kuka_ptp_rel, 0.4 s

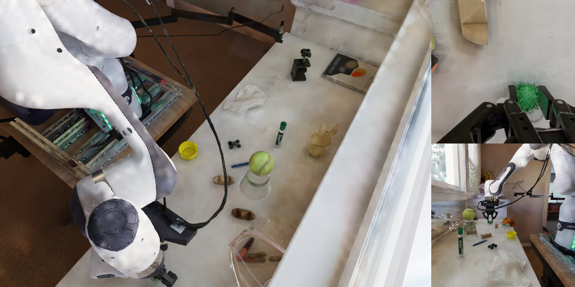R joints -62 26 27 -121 -20 143 69, 474 -330 24, 0 0 -100, 100 0 0, 31. Camera 665 -355 745, -33 47 -82, 82 57 0

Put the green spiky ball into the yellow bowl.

PTP_REL {A1 -0.96, A2 -5.01, A3 1.47, A4 0.20, A5 4.35, A6 -4.36, A7 -2.90}
GRIP(0.0)
